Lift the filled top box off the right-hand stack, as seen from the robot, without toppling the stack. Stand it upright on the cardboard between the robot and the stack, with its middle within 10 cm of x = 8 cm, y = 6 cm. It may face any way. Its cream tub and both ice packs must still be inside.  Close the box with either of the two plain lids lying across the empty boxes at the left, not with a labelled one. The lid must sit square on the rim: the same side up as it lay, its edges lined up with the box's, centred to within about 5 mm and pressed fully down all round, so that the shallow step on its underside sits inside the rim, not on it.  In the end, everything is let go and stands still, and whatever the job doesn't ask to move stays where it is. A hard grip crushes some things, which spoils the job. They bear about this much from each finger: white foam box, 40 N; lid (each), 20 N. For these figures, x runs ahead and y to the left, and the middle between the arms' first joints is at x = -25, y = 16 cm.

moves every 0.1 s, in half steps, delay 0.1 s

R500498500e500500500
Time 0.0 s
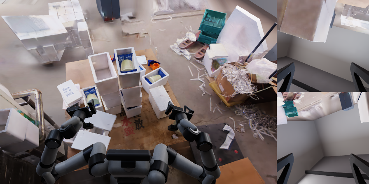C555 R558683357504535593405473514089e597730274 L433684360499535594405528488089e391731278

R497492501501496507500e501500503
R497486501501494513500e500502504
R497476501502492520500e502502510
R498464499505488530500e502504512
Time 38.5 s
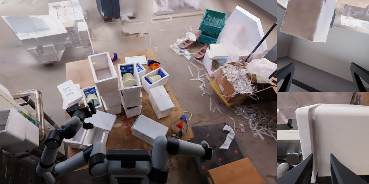C555 R561807354413498549496600498026e596722303 L433684360499535594405528488089e391731278

R489496511
R485496511
R482496512
R484498513
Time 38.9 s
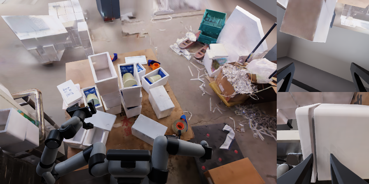C555 R559807355413498549496600498026e596722304 L433684360499535594405528488089e391731278

R492496510
R495496507e503500493
R495496507
R496496505
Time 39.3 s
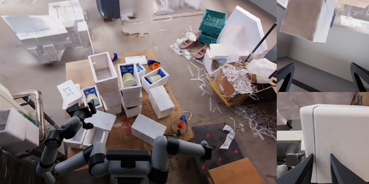C555 R558807356413498550497600499026e596722303 L433684360499535594405528488089e391731278

R496498500
R496498500
R497498501
R496498500
R496498500
hold
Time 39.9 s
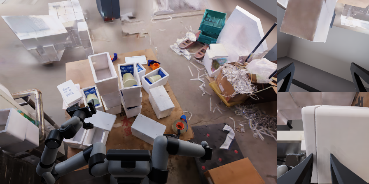C555 R558807356413497550497600500026e597722303 L433684360499535594405528488089e391731278

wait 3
R505496498
R511494494
R519474491499498491509
R523454486498496484509
R530428491496492472527
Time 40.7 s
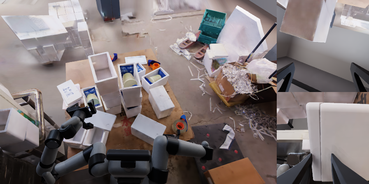C555 R557802354412499548498600498034e597716301 L433684360499535594405528488089e391731278

R530410500498490464523
R507416509498490464528
R487432516498492464517
R461464520495492472515
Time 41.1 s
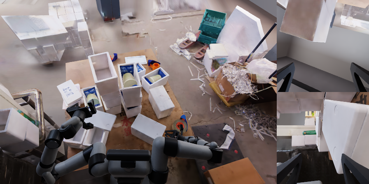C555 R558789355411518543519598497067e598700295 L433684360499535594405528488089e391731278

R448482530497494477507
R451494529497496481500
R445496529498494484506
R444500531498496484506
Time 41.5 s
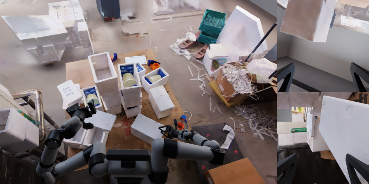C555 R547785360413533537534594496078e597695294 L433684360499535594405528488089e391731278

R440500533498496484500
R442500534498496484507
R452502532500496485507
R462502529501496487500
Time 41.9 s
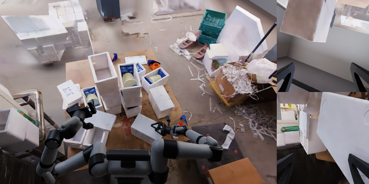C555 R535786365416543533544590495087e597697298 L433684360499535594405528488089e391731278

R474502526502498490500
R483506521501500492500
R489510517500500494500
R494512515
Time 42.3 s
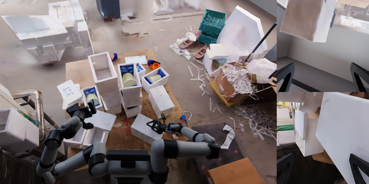C555 R528787368418548531549587496089e596699302 L433684360499535594405528488089e391731278

R496512514500502496500
R503510512500504496500
R509512510
R512518507
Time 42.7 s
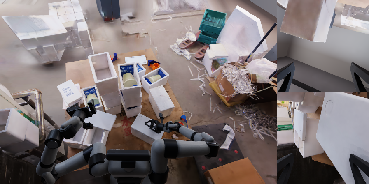C555 R526788369418548530550587497089e596701304 L433684360499535594405528488089e391731278

R512520507
R510514507
R510510507
R511510505
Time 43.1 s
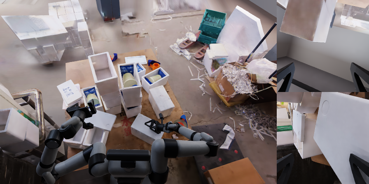C555 R526790369418548531550587496089e596701304 L433684360499535594405528488089e391731278

R511510505
R513510505
R513510505
R511510505
R511510505
R513510505
R511510505
R511500505
R513490505
R520460500
R526436496
R546422489
R558422481
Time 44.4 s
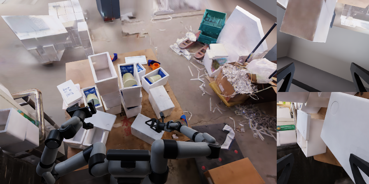C555 R527782368418548530549587497089e596697300 L433684360499535594405528488089e391731278

R553438483
R540454488
R522478494
R509490499
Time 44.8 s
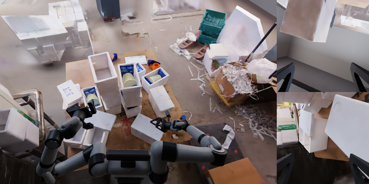C555 R535772365419550531551586496089e596688292 L433684360499535594405528488089e391731278

R506496502
R506496500
R506498500
R506498500
R506498500
R504498500
hold
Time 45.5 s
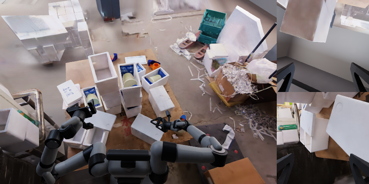C555 R535771365419549531551586496089e596687291 L433684360499535594405528488089e391731278

hold
hold
hold
hold
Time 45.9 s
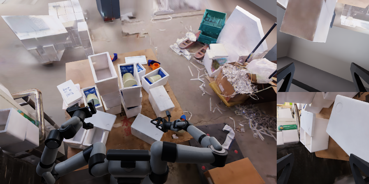C555 R535771365419549531551586496089e596687291 L433684360499535594405528488089e391731278

hold
hold
hold
hold
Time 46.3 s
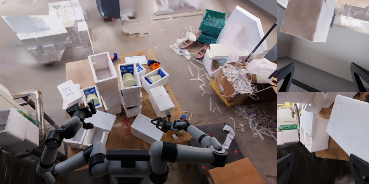C555 R536771365419549531551586496089e596687291 L433684360499535594405528488089e391731278

hold
hold
hold
hold
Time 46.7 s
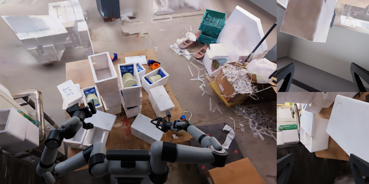C555 R536771365419549531551586496089e596687291 L433684360499535594405528488089e391731278

done
